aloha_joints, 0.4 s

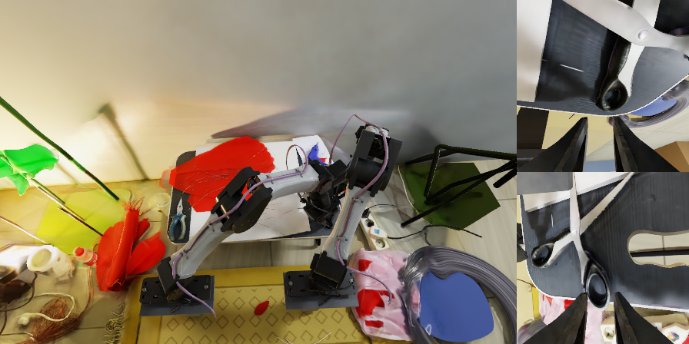R joints -27 133 96 -82 -12 -112, 296 -319 35, -34 40 -85, 92 -6 -40, 22. L joints -61 141 115 -56 21 -90, 192 -260 37, -26 -29 -92, 49 -86 14, 21. Camera -180 -35 902, 56 -1 -83, -4 -100 -2
[-1.062, 2.467, 2.008, -0.975, 0.375, -1.579, 0.24, -0.464, 2.330, 1.667, -1.429, -0.209, -1.947, 0.25]

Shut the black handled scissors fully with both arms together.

[-1.060, 2.465, 2.004, -0.970, 0.368, -1.582, 0.24, -0.464, 2.330, 1.667, -1.429, -0.209, -1.947, 0.24]
